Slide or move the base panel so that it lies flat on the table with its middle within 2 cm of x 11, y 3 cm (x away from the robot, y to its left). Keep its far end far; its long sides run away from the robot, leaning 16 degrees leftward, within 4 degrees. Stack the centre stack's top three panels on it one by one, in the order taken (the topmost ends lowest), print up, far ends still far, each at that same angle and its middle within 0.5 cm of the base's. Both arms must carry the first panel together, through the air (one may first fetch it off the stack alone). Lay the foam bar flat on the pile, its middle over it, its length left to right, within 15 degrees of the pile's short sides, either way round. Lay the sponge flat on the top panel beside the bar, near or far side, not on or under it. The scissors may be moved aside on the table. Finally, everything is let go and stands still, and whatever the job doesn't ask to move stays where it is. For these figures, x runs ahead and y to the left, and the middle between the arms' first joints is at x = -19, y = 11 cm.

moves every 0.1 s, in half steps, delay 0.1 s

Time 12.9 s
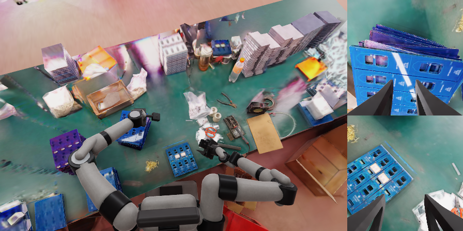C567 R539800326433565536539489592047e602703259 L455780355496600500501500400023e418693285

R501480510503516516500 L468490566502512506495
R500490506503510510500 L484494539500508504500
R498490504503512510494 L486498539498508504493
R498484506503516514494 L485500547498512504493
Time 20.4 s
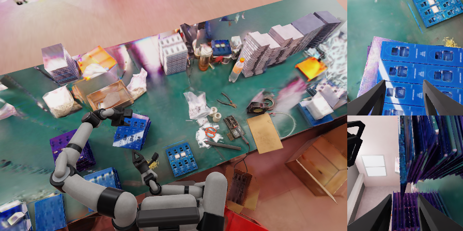C567 R442793317446507584502600494032e547773260 L440772353557582498494501400043e402698270

R488498499500506502500 L493490484499498490492
R490500497e481498511 L499490486499500490500e493498490
R492496498e491492519 L493498492e496500494
R490498497502504500500 L497492488499500492500
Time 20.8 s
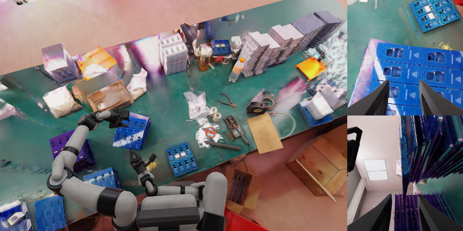C567 R440792316449507585500600493032e543774259 L439771350562579498496501400035e400698267

R494498506e485494515 L501490490499500492500e495498492
R488496501502504502500 L495492486499498492500
R486498497500504502500 L497488484499498488500
R492498500 L497492486499500490500
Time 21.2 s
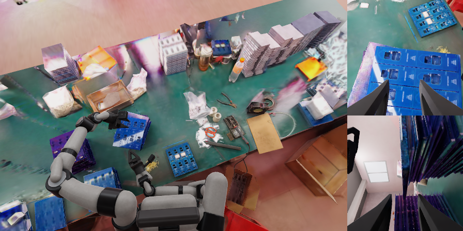C567 R438792317451506587500600494032e540773261 L439769348566575498496501400035e399698266

R496498498e491496509 L497498492498500496495e498500496
R498502498 L498494494498500496495
R494500500502502498500 L499490490498500494500
R496498502 L499492488499500492500
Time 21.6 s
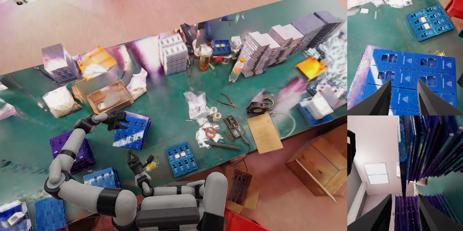C567 R437792316452507588499600492032e538773261 L439768347569572498496500400030e399698264

R494496500 L497494488499498492500
R496498498e493496510 L501498490e496500494
R496500498502502500500 L499496490498500496500
R496500498 L501494490498500494500
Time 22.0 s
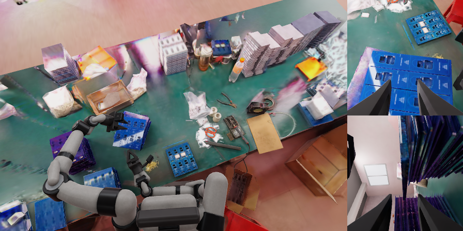C567 R437792317453506588500600493032e537773261 L438767345572569498497500400030e398697263

R496498500 L499494492
L500498496
hold
hold
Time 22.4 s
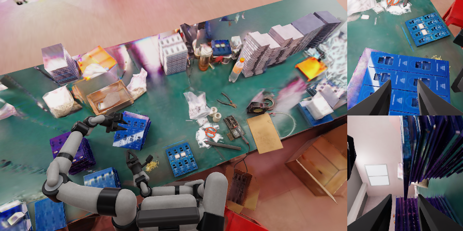C567 R436792317454505588499600494032e536773261 L438766344574568498498500400030e398697262

L502498498
L502498498
hold
hold
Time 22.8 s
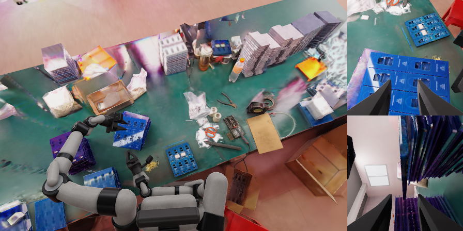C567 R436792316454506589499600493032e536773261 L438766344574567498498499400030e398697262

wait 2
R500498506500502500500
R497498510
R491500523500508500494
R486500535498512500494
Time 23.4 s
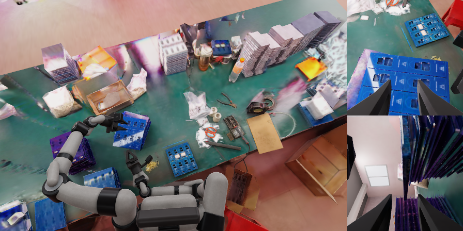C567 R435792317455505589500600494030e534773262 L438766344574567498497499400030e398697262

R485498541498514502494
R484498535498512502500
R490504525498510500500
R495502518498506502500
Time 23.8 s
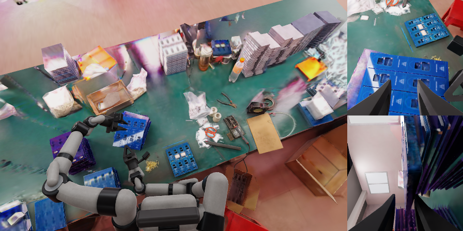C567 R432791325462505592499600494024e527772263 L438766344574567498497499400030e398697262

R500498508498504502486
R502498502498502500486
R502494500498500500484
R502492500498500500491
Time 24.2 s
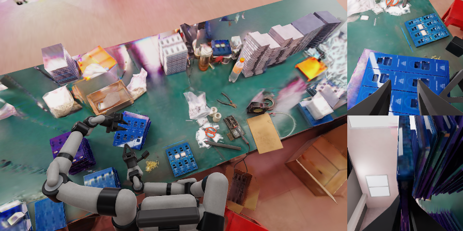C567 R432791327464505593499600494008e525772263 L438766344574567498497499400030e398697262

R500492500498500500494
R500490500498500500494
R500474500498500500494
R500456500
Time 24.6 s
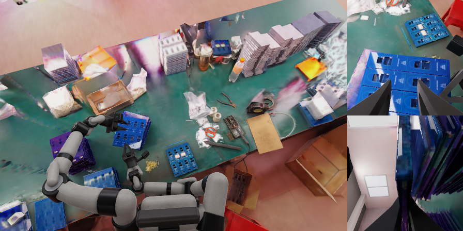C567 R432790326464507593500600493006e526771264 L438766344574567498497499400030e398697262

R500436502
R500426504
R498448504
R498476504
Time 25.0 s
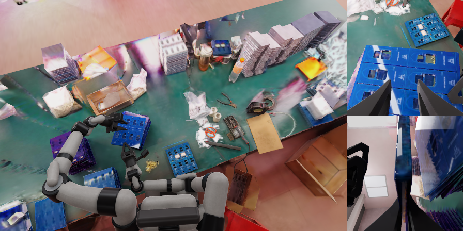C567 R432780326464507593500600492006e526769269 L438766344574567498497499400030e398697262

R500494500
R500496498
R500496500
R500496500
R500496500
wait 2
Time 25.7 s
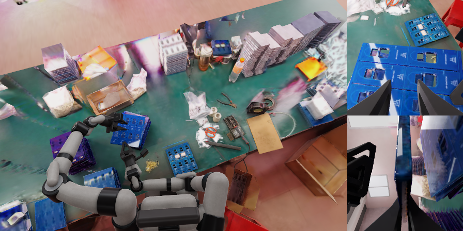C567 R432778326464506593500600493006e526768270 L438766344574567498497499400030e398697262

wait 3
R504496500500498504494 L496496496508502500500
R508494500498496506494 L492494494514502503500
R520492503493490512494 L483494489524502505500
R530490508491484515494 L477494483532504508500
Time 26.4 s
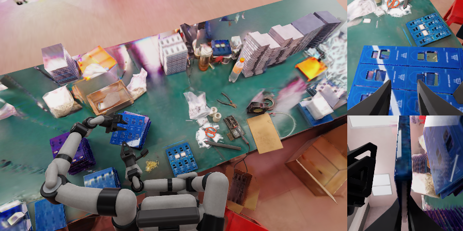C567 R432776326461506592495600491006e529769270 L438764343574567501495507400030e397696260

R537484512493482518494 L473496478535504510500
R537488512491482517494e578494507 L473496478535504510500
R539488512491482517494e576490505 L475494478534504508500
R539484512493482518494 L475492480534504508500
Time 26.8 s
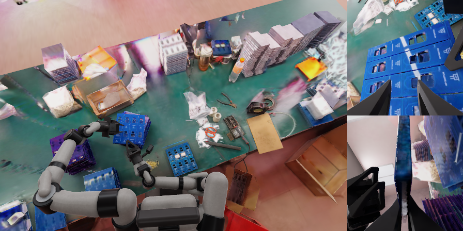C567 R438772327448507585483597482006e543769270 L434762340570569516490532406030e395691252

R539484514491482517494 L475494478536504508500
R537490510489482517494 L477492479536504508500
R537488514491484517494 L477494477534504508500
R535488512493484518494 L477492479534504508500
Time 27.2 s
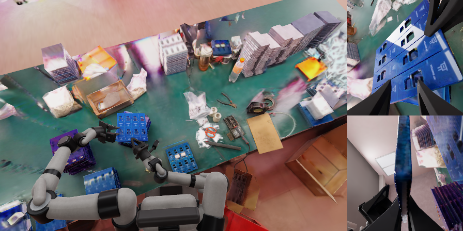C567 R445768329436504577473592473006e556767268 L429760336567567532484555418030e395687246

R528494508493488514494e532506470 L477492479534504508500
R520500505496492508494e514514465 L477492477534504508500
R506508496494496504494 L483494481536506506500
R502506496 L487498483536506506500
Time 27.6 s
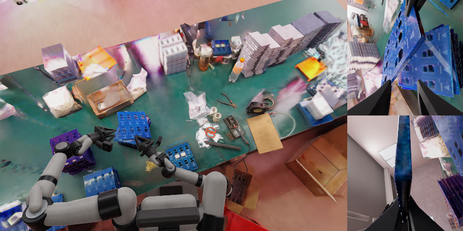C567 R450765331430501571468589467006e562768264 L425757333565561546477573436030e395684241

L504508498534506506500
Re493512484 L513518511534504508500
Re491512481 L521516515532504506500
L525516514530506504500
